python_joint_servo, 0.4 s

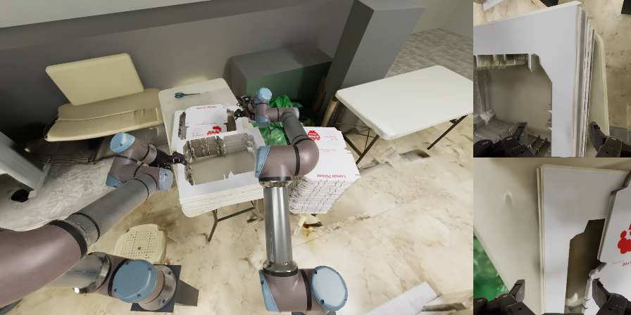R joints 93 -29 44 -128 -68 4, 925 -23 81, 34 38 -86, -14 92 36, 88. L joints 81 -95 129 -144 -110 -28, 469 274 180, 28 -39 -88, -22 86 -46, 82. Camera -74 -39 958, 62 4 -79, 3 -100 -2
right.servo_j([1.620, -0.498, 0.767, -2.235, -1.192, 0.067])
right.gripper.move(0.088)
left.servo_j([1.419, -1.664, 2.257, -2.521, -1.926, -0.489])
left.gripper.move(0.082)

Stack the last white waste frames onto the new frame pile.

right.servo_j([1.635, -0.448, 0.698, -2.223, -1.203, 0.086])
